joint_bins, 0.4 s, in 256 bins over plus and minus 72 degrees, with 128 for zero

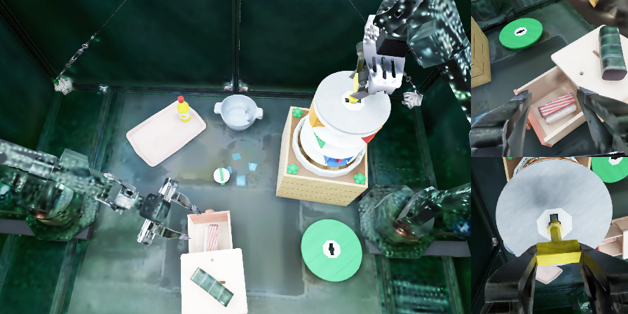R joints -39 -7 -28 2 126 147, 157 -249 422, -1 -1 -100, -100 6 1, 42. L joints -6 -15 54 34 -15 -20, -73 82 178, -24 -86 -46, -93 34 -13, 51. Camera -232 -27 927, 41 2 -91, 5 -100 1

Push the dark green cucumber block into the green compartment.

128 128 128 128 128 128 0 122 131 130 130 119 123 208
